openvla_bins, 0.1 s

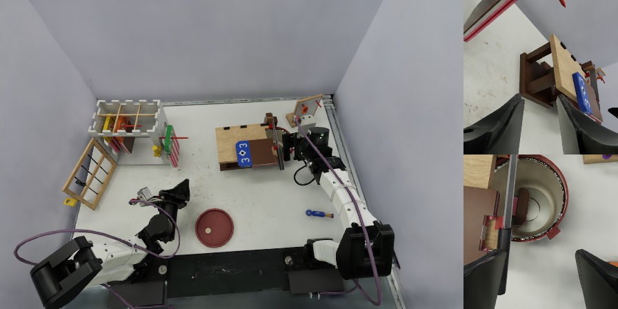R 235 -27 951, -19 -39 90, 97 -21 11, 73. L -175 104 898, 1 -87 50, 57 -41 -72, 34. Camera 995, -1 -49 -87

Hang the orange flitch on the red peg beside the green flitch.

138 133 128 133 126 126 216 120 125 128 129 122 134 99
